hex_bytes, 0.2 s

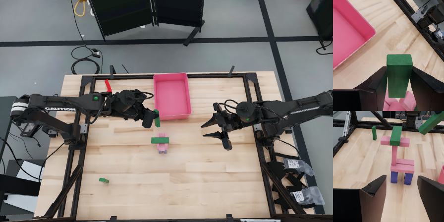R 144 804 284, -87 47 -11, -13 0 99, 33. L -58 797 353, 79 60 15, 54 -55 -64, 23. Camera 1036, -1 91 42, 100 1 0

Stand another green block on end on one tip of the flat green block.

8068038007F880080698B7B89DD79C70E864B9AD8E
